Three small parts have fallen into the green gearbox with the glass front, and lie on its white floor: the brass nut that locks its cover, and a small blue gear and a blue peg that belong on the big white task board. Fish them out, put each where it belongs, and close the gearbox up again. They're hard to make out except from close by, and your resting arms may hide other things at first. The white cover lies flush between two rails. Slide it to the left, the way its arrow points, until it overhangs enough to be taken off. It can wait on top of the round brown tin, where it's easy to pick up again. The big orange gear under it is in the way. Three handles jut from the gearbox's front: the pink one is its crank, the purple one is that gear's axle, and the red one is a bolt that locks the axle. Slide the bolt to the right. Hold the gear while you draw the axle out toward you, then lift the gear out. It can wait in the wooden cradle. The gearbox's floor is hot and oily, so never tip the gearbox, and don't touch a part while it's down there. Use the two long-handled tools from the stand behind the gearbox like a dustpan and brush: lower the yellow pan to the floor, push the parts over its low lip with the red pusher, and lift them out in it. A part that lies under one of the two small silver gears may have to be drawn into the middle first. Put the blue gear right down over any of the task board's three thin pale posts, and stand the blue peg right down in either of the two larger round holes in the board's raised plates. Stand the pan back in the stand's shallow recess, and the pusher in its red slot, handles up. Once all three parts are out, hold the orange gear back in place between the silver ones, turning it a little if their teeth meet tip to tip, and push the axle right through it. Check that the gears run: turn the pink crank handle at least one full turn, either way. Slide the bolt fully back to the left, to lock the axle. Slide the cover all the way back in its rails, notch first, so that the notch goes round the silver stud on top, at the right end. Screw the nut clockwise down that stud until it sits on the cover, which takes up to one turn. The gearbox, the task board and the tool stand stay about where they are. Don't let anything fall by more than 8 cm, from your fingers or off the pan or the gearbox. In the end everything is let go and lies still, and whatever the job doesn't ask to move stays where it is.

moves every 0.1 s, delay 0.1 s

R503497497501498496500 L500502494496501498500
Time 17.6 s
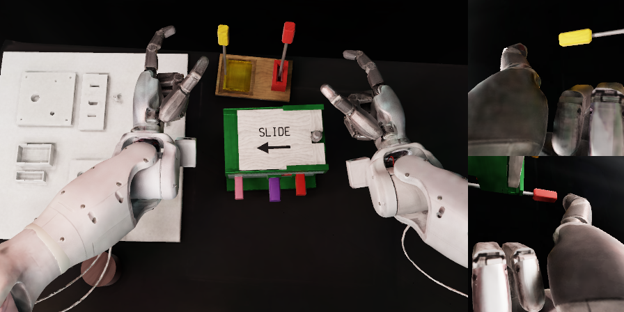C576 R542700331414496551458449425094e611653236 L479694344579491560450547573094e415660239

R506493495502496492500 L499504488492503496500
R515486490503493483500 L496507475483506493485
R520480485505490476500 L496510464475509490485
R521481485506489473500 L494511460472509488481
R517486485506488472500 L494511458471510487489e472485473
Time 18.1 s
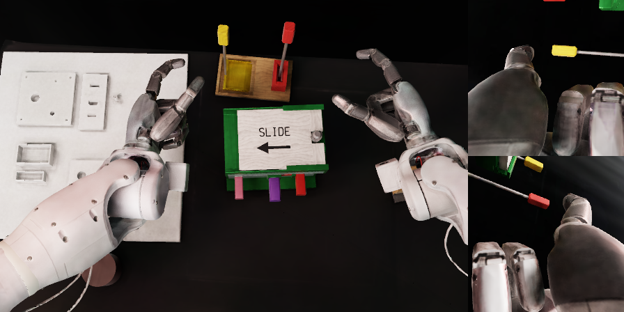C576 R548694326410519539456467416094e618642233 L479698331585497553466573559075e405655233

R509495487506487472500 L494511458471510488483
R502503489506487471500 L494512458471510488488
R497508489506487471500 L496510459472510488484
R496509489506487471500 L496510461473509488490
R496509488506487472500 L496507473481506492492
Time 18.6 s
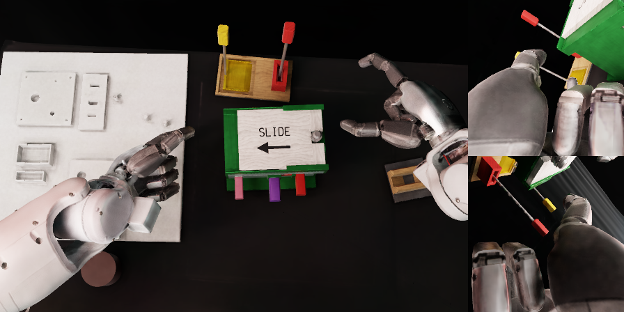C576 R551692320425562523469499405094e621628232 L477705309593500536494599515045e394647221

R496509489506487472500 L497505483488504495500
R495509490506487472500 L499502492495502497500
R495508490505488474500 L500500498
R497505492503492482500e496493504
R498503495502495489500e498498502
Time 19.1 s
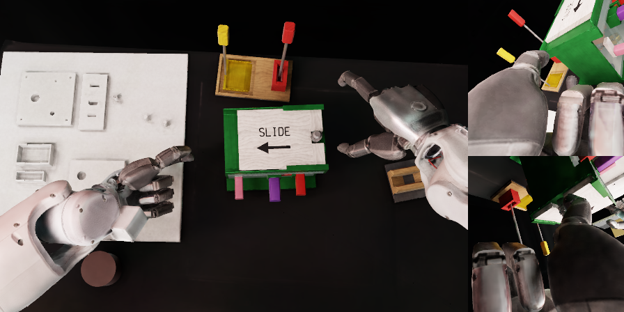C576 R549696315459590518496518402094e619620235 L477707302595499531501600500039e393646218

R499502498501498495500
hold
hold
hold
R495506499 L505501502
R489511499 L510501503
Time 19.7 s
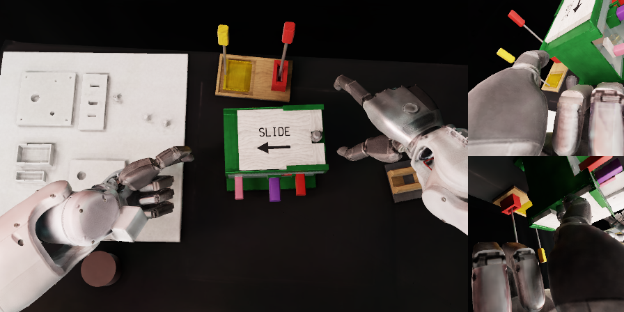C576 R548696314465592518500519402094e618619236 L477707302595499531501600500039e393646219

R484508499 L515500504
R482503500 L517500506
R477501500 L516500505499500500500
R473500499 L514500504
R470500499 L507500502
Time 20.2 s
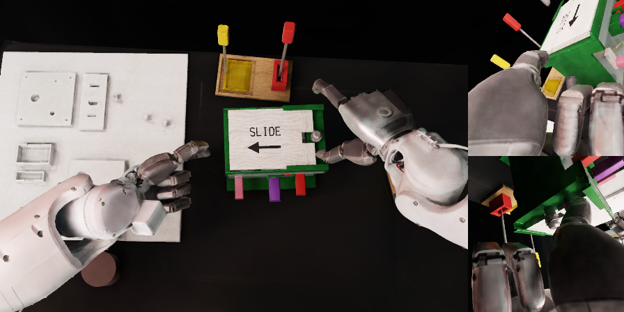C576 R538699314465592518500519402094e613621242 L484707304595499531501600499039e396648223

R469501499 L502500501
R474500499
R478500499
R488500500e490496507
R497500500e495495503
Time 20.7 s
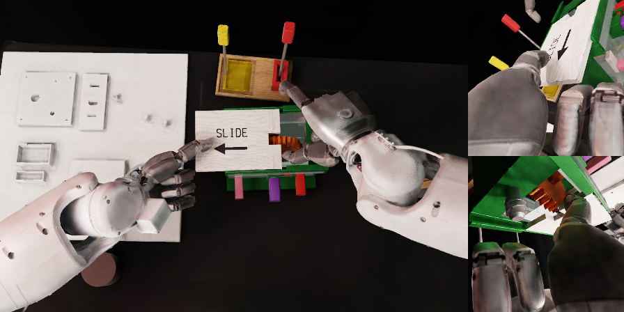C576 R525699314465592518500519402094e606622248 L485707305595499531501600499039e396648224

hold
hold
hold
R501493500497502503500 L499499501
R503487500494505506500 L498499502501501499500
R508481498490510511500 L498500502500501499462
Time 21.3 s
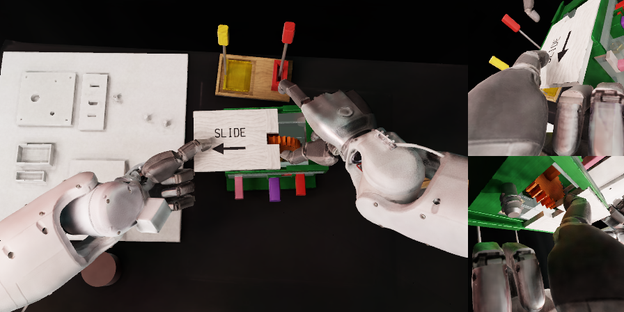C576 R525697314463591516497516401094e606620247 L485707305595499531501600500039e396648224

R511477496486513515500 L499501500500500500462
R514486491484515518500 L501500500500500500492
R515497485483516520500e519502482
R517502482481517521500e519503481
R517501483481518521500
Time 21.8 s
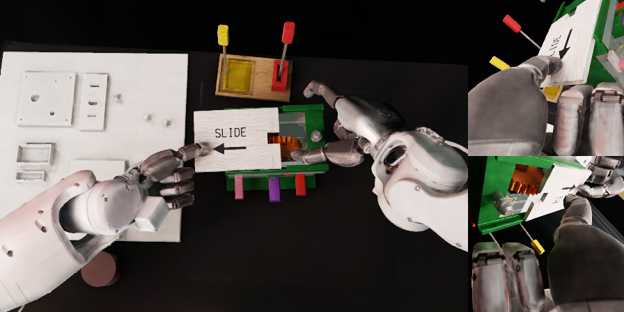C576 R532692308438578504472482406094e615621239 L485707306595498531502600500006e396648224

R517502482481518521500 L494497500
R517502482481518521500 L488494500
R517502482481518521500 L483484498
R517502482481518521500 L480477497
R517502482481518521500 L469484489
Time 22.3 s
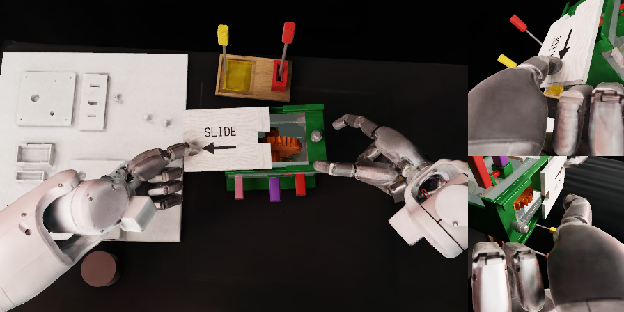C576 R541694298413549506460437433094e625626226 L480702305595499531502600499006e393645220

R518503482481518521500 L461494481e484482470
R516505482481517521500 L454502472
R514506482481517521500 L450503467
R504519485481517520479 L452509461500498501497
R494531487481517520479 L456512458500497501497
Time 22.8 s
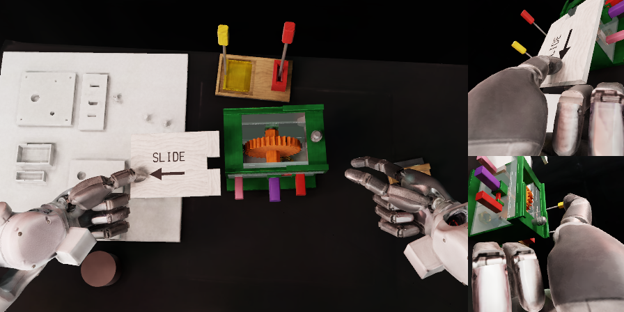C576 R548698288405517525476406474088e630630215 L458701291595498531502600500006e386637202

R483542490484515517467 L458514456500497500497
R476548495487512515476 L460515454500497500497
R479536496491507510481 L461515454499497500497
R486522497494504506493 L461515454499497500497
R494510500498502503500 L462515457500497501497
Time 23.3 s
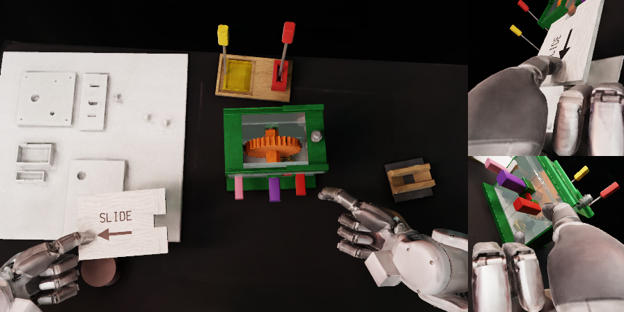C576 R539717284410501544499400501040e625640223 L436708267593499535502600500006e385629182

R498502500 L465514459500497501497
L477520472
L487527485
L496525494
L501521498
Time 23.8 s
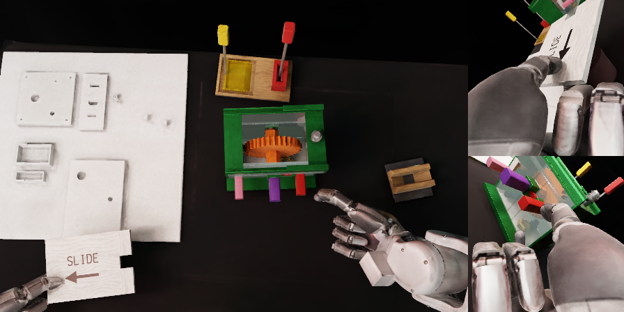C576 R538719284411500545501400502038e624642224 L423719253592500539500600500006e385626178

L502512499
L501503500
hold
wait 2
R495500502 L501506499498500500497
R491501505 L502512499496500501497
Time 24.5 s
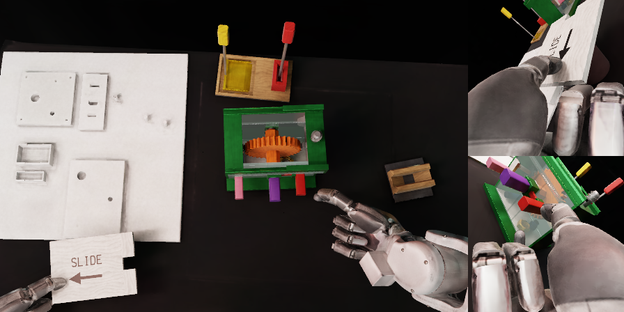C576 R538718284411500545501400501038e624642224 L423724252592500538501600499006e385629182

R486501508 L502512499497500501497
R482501510 L501510499
R484501508 L500506500500500500531
R487501506499500500500 L500502500500500500531
R494501503499500500468 L500500500500500500520
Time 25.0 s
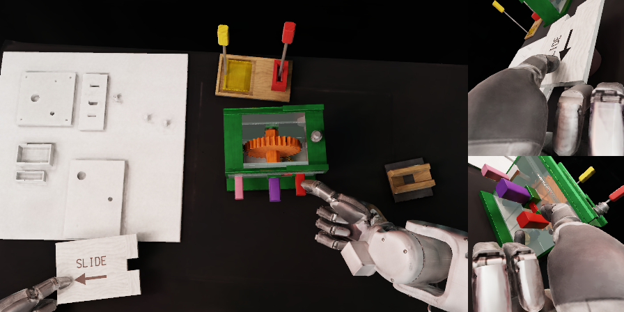C576 R531718288411500545501400502038e620645229 L424728252592502538500600496021e385630185

R498500501499500500468
R500501500500500500490
R500500500500500500495
R500500500500500500495
R500500500500500500495
L492500496
L485500493
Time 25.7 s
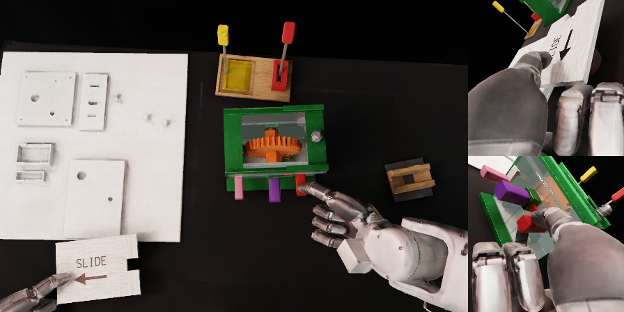C576 R530719288411500545501400502014e619645230 L423728252592502538500600496032e385630184

L477498489
L473496486
R504500500 L482483491
R508500500 L492470496
R510500500 L496456499
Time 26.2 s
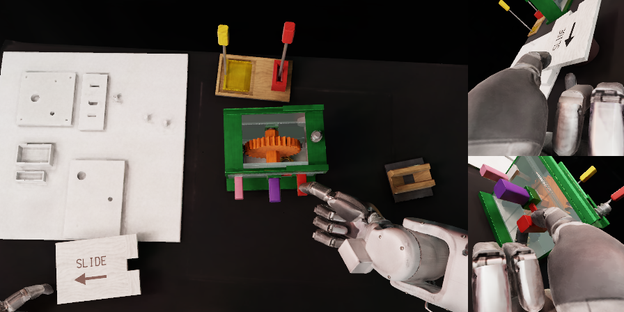C576 R531719288411500545501400502014e620645229 L414723247592502538500600496032e385626179

R510500500 L498447500
R506500500500500500525 L509457504500499499500
R502500500500500500525 L520470508500499498500
R501500500500500500516 L536484515501498496500e499492506
L548495520501498494500e494501518
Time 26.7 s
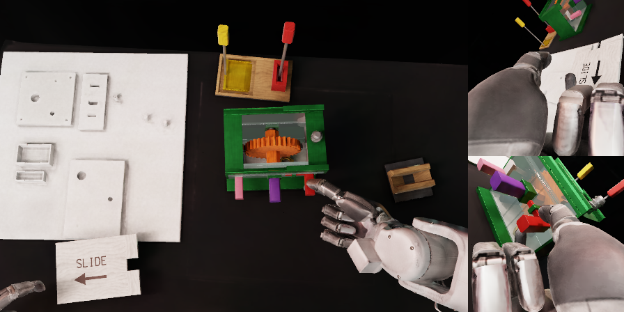C576 R534719289411500545501400502032e621644228 L420703250592499539503600496032e389618167

R507500497 L556501520500499493500
R515500493 L557501522500498493500
R519498491501498498500 L558501522501498493500
R520495491503496496500 L558500522501498493500
R516486496507489490500 L558500522501498493500
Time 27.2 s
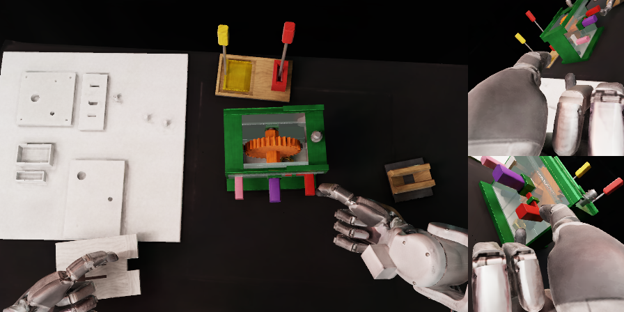C576 R540718286410501543499400500033e624641224 L450703261589487543515599498032e386625180

R511478501511483485500 L558500522501498493500
R510473504513481483500 L559502522500499493505
R510472504514479481500 L559505522500499494505
R510471504515478480500 L557514520501499496500
R510471504515478481500 L555522518501500497500
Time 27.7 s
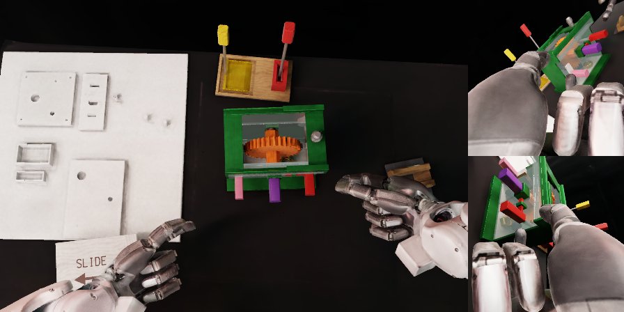C576 R546705287404523512474407473033e628630220 L480705273586477546526596500035e387642202

R508473504514479481500 L553530515
R506474504514479481500 L550534514
R499479507515478481500 L542525513
R493483510515478481500 L535515513
R484489513514478480500 L525508512
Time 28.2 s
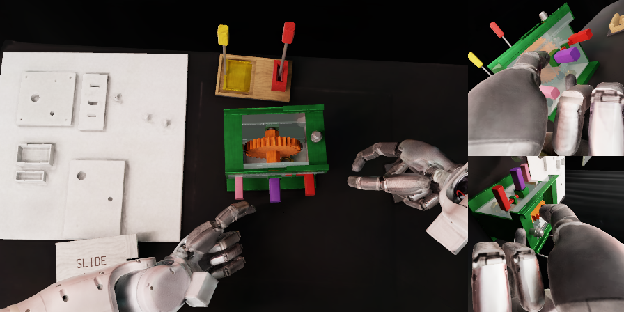C576 R549691291419557486463432437033e627622221 L504719282585475546528596500035e401660223

R478494515514478480500e477478535 L519504510
R474497515515477481496e472474537 L509502506
R473497516515477481500 L503500502
R473498515514478480500
R473498516515478480500
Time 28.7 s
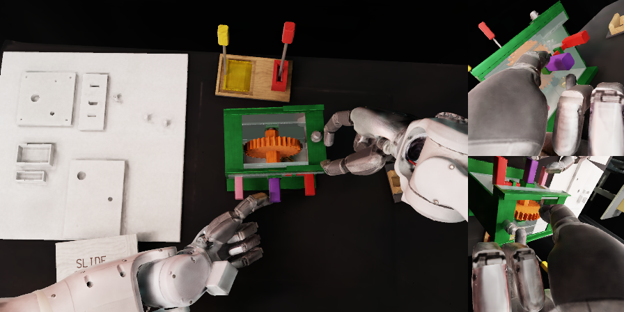C576 R536687300454586479477466409032e615612237 L510721285585475546529596500035e407664228

R473498516515478481500e457472527
R473498515514478481500e452469524
R475499514513479482495
R478503512511482484495
R483515507507489490500
